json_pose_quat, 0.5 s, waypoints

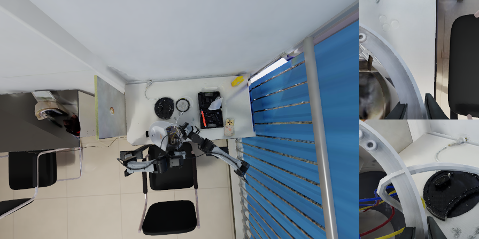R 242 -64 280, 54 75 -38, 72 -65 -25, 9. L 83 -25 266, 25 -27 -93, -97 -7 -24, 14. Camera 249 -73 1207, 5 1 -100, -4 -100 -1
{"right": {"position": [0.242, -0.064, 0.280], "rotation": [0.319, -0.785, -0.271, -0.457], "gripper": 0.009}, "left": {"position": [0.083, -0.025, 0.266], "rotation": [0.009, 0.706, -0.683, 0.186], "gripper": 0.014}}

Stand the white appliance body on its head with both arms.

{"right": {"position": [0.250, -0.077, 0.339], "rotation": [0.243, -0.801, -0.313, -0.448], "gripper": 0.000}, "left": {"position": [0.081, -0.052, 0.320], "rotation": [0.145, 0.707, -0.638, 0.269], "gripper": 0.000}}
